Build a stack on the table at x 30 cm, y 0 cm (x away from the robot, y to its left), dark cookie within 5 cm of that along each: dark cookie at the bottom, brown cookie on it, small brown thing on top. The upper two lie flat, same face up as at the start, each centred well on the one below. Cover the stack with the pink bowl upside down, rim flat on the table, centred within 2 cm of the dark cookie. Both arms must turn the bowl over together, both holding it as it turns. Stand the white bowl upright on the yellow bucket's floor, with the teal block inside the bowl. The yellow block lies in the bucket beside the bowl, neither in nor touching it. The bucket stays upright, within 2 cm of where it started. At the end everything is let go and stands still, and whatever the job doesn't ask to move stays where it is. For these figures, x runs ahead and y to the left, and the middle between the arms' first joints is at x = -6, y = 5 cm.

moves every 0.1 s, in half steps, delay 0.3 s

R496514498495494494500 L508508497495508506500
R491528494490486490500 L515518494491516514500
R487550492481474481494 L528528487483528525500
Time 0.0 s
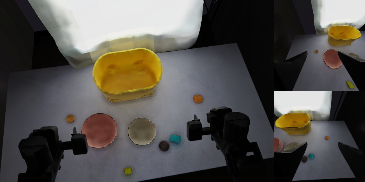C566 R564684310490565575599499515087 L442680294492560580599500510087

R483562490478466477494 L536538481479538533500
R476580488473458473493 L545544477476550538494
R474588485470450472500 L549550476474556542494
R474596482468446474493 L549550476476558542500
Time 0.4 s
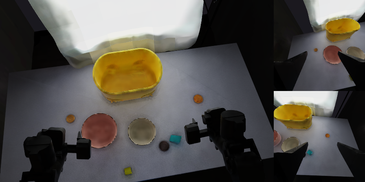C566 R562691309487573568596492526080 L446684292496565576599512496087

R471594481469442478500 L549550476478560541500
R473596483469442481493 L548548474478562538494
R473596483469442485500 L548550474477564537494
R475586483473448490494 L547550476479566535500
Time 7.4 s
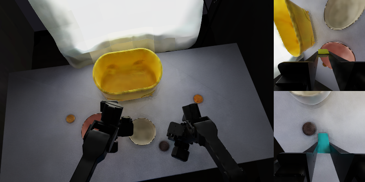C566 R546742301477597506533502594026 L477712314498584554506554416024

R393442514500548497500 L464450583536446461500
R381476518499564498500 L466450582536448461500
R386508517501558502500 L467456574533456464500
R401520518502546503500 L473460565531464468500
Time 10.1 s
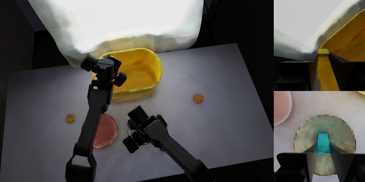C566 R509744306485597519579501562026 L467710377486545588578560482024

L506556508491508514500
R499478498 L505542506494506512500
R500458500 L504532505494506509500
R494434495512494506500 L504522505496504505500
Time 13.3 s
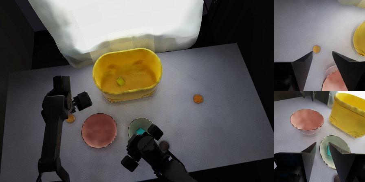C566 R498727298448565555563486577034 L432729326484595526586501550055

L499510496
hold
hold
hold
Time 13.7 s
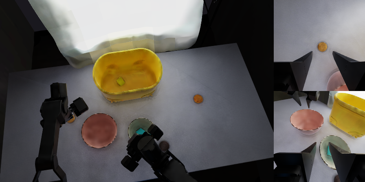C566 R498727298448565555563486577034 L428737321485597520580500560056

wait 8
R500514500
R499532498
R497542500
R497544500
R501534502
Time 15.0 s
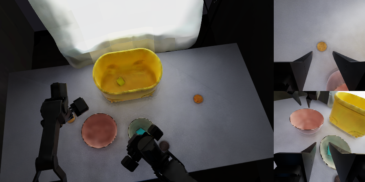C566 R498729298448565555563486577034 L429737321486597520580500559056

R499524498
R500514500
R500510500
R500504500501500502467
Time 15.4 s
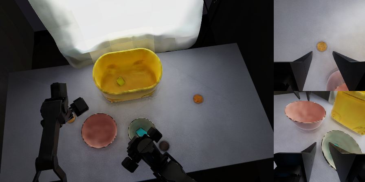C566 R498736298448565555563486577034 L429737321486597520580500559056

R497500500501500502467
R500502500502500499482
R500500500500500500495
R499502498500500500495
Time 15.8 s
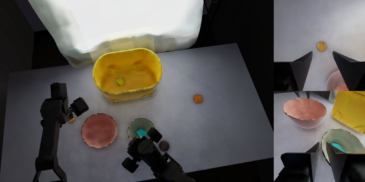C566 R498738298447565555563486577012 L429737321486597520580500559056

R499500498500500500495
R502480499
R502458499
R503424510501504502495
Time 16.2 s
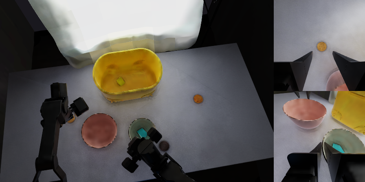C566 R498738298447565555563486576005 L429737321486597520581500559056

R503402525501508502495
R511402562501522504495
R517414594500534507495
R522420615502538509495
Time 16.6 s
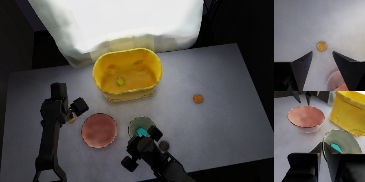C566 R498728299448565556564486576005 L429737321486597520580500559056

R524424617502538509495
R522424615503538508495
R522424615503538508495
R520430602503534508495
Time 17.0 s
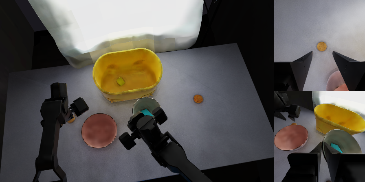C566 R502711318459563566580489559005 L429737321486597520580500559056

R520436592503530508495
R515454568503522508495
R510466547504514505495
R505486524501506502495
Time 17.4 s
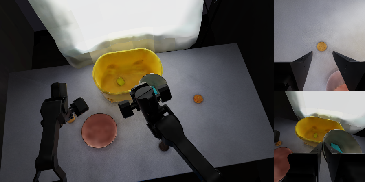C566 R506697340474560576592492538005 L429737321486597520581500559056

R500494507
hold
R497494500
hold
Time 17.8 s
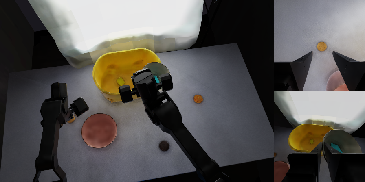C566 R508692349480558579595494529005 L429737321486597520581500559056

hold
hold
hold
hold
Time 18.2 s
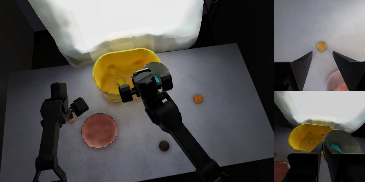C566 R508692349480558579595494529005 L429737321486597520581500559056

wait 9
R499504498
hold
hold
hold
hold
hold
hold
hold
hold
R495506516503502500495
R488512531
R473524552507502500495
R466538565507504500495
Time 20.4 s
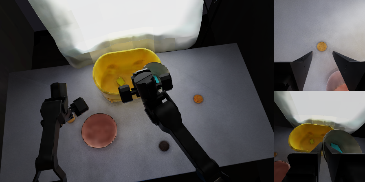C566 R507692349479558579595494530005 L429737321486597520580500559056

R466548572507504500495
R466554572507504502495
R473554565506504505495
R476556555503502508495
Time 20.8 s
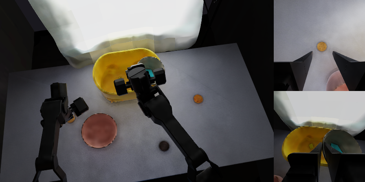C566 R502698360481554582596492527005 L429737321486597520580500559056

R480556544
R478558534501498504495
R485552526
R484550519501496502495
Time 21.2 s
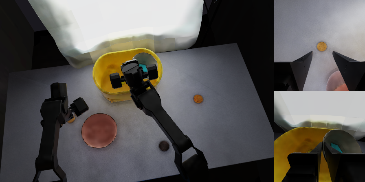C566 R497710372481551584597494525005 L429737321486597520580500559056

R491532514
R492528509
R496518508498498501495
R495512504
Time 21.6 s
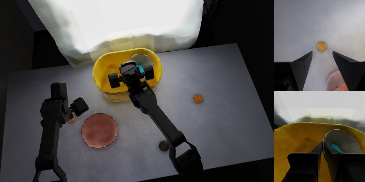C566 R493720376479550584596496526005 L429737321486597520580500559056

R497506502
R500504500
R501504502499500498515
R500498500500500500515
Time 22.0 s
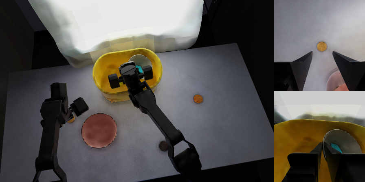C566 R493723378477550584596497528005 L429737321486597520580500559056

R500502500499500498514
hold
R502484493
R508466487500502500500
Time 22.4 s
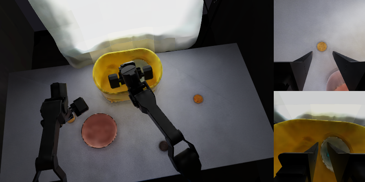C566 R493723378477550584596497528021 L429737321486597520580500559056

R520440473499506498500
R524426462499506496500
R529420439497502492500
R535418422495500489500
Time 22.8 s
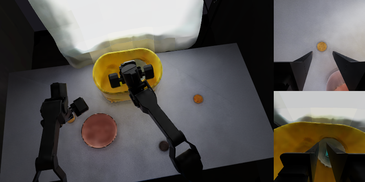C566 R494718376478550584596496527019 L429737321486597520580500559056

R541430408492496489500
R543438399493494488500
R549482394486492488506
R553518389478490487506
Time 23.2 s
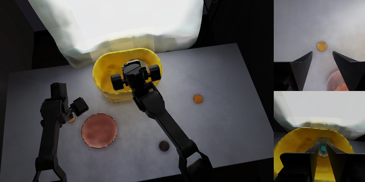C566 R500701364482553583596492526019 L429737321486597520580500559056

R551556393469488485510
R548576400467488485507
R545582402466488488511
R546584404465488489507
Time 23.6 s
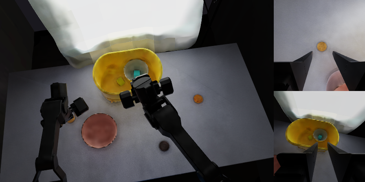C566 R510698343483563575594487533027 L429737321486597520580500559056

R548582403463490490511
R548582403463492490507
R548582403464494492512
R548582403464494492507
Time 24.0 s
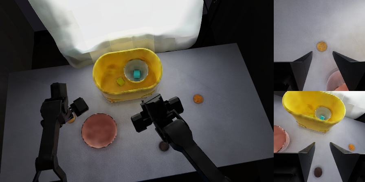C566 R520713323483581557590489543041 L429737321486597520580500559056

R543572414466494495509
R539564424469496495500
R527546443478498497506
R519534459486498498500
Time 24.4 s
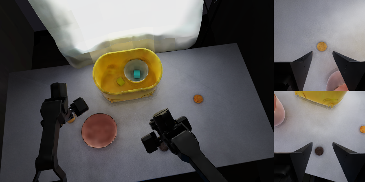C566 R529728303486593535587495549056 L429737321486597520580500559056

R507516480493498500500
R502506493
hold
R502504499
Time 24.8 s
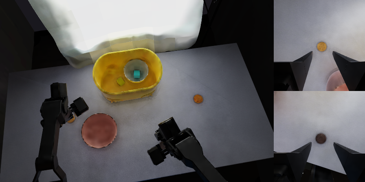C566 R535736293487597522586500550062 L429737321486597520580500559056

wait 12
R497516502
R492534506
R491544512
R492548509
R494536509
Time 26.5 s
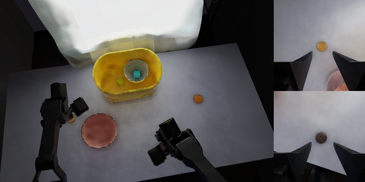C566 R534739293487597521586501551062 L429737321486597520580500559056

R498526507
R498518504
R500514503
R498506501
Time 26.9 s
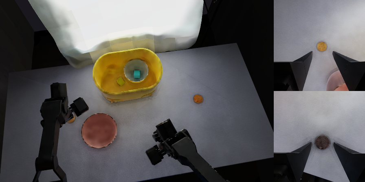C566 R533747294487597521586501551062 L429737321486597520580500559056

hold
R498500501500500500495
R500500500500500500495
R498498501500500500492
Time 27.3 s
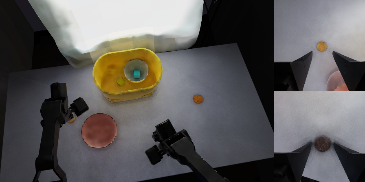C566 R533749295487597521586501551062 L429737321486597520580500559056

R500500500500500500492
R498498501500500500492
R500500500500500500492
R500500500500500500492
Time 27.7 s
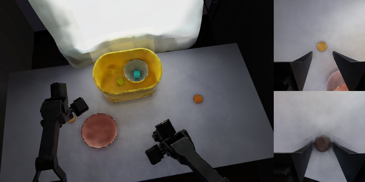C566 R533749295487597520586501551050 L429737321486597520580500559056

R500498500502500499492
R498498501502500499495
R500502500500500500495
R498478501500500500506
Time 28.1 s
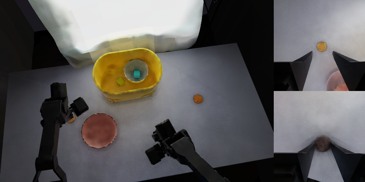C566 R533749295487597520586501551041 L429737321486597520580500559056

R497456502
R464448522501494502500
R431454538501488502500
R411472551501486502500
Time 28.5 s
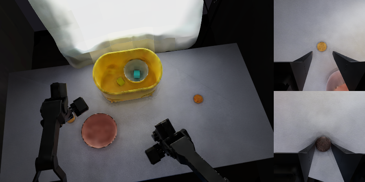C566 R533747295488597520586500551040 L429737321486597520580500559056

R409492555500486500500
R429504542500490500500
R448500531500494500500
R476498515
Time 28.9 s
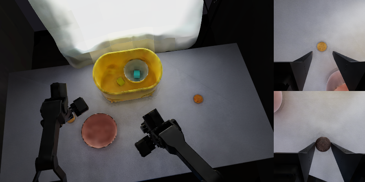C566 R519740303486597520582500557040 L429737321486597520580500559056

R491498504
hold
hold
hold
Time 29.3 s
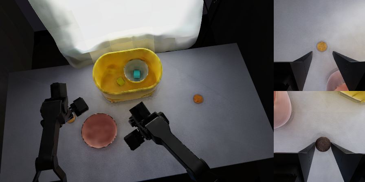C566 R510740308485597519580500560040 L429737321486597520580500559056

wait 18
R500520500
R500536500
R500540497
R500534500
R500524500
R500518500
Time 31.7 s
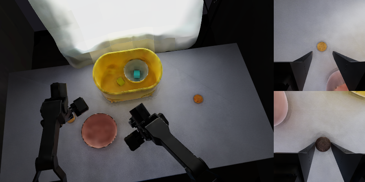C566 R510745308485597519580501560040 L429737321486597520580500559056

R502508499
hold
R502502499500500500517
R502500499500500500517
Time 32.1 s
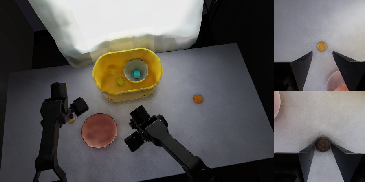C566 R510749308485597519580501560040 L429737321486597520580500559056

R502502499500500500510
hold
R502480496
R505458496
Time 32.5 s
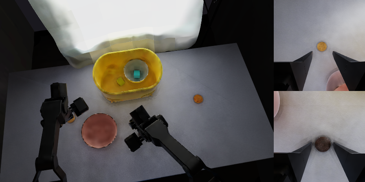C566 R510749308485597519580501560058 L429737321486597520580500559056

R529444513500508500500
R557442530500516500500
R589464551499526498500
R606486563500532500500
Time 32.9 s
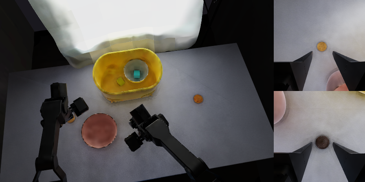C566 R511744308485597519580501560057 L429737321486597520580500559056

R616498571500536500500
R616498571500536500500
R614498570500532500500
R615498569498532501500
